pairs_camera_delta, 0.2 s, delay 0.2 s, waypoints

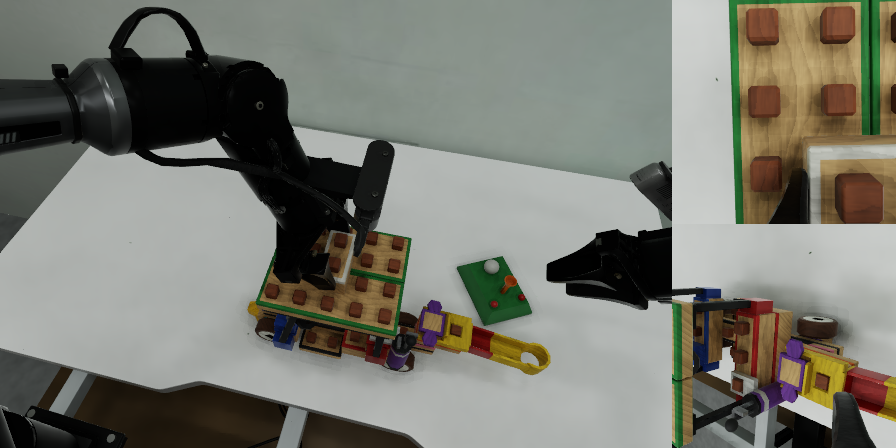R 262 60 467, -59 22 78, 78 42 47, 36. L -4 34 466, 33 61 72, -24 79 -56, 63. Camera 643, 0 -57 -82

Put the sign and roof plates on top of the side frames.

R: position x=+0 y=+0 z=+0 rotation rx=+0.1 ry=+0.0 rz=+0.1 grip=-1 | L: position x=+1 y=+1 z=-1 rotation rx=-0.2 ry=+0.1 rz=-0.6 grip=+10
